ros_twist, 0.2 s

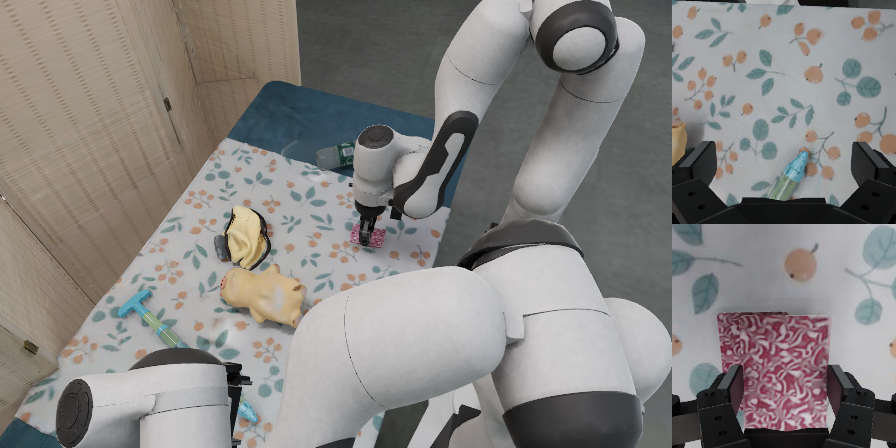R 360 -176 61, 0 0 -100, -7 100 0, 53. L 439 364 240, -28 -35 -89, -14 93 -33, 85. Camera 220 535 1068, 18 -57 -80, -95 -30 0

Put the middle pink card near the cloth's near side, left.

right_twist: {linear: {x: -0.025, y: 0.130, z: 0.054}, angular: {x: 0.02, y: 0.01, z: 0.37}}
right_gripper: {position: 0.042}
left_twist: {linear: {x: 0.000, y: 0.000, z: 0.000}, angular: {x: 0.00, y: 0.00, z: 0.00}}
left_gripper: {position: 0.085}
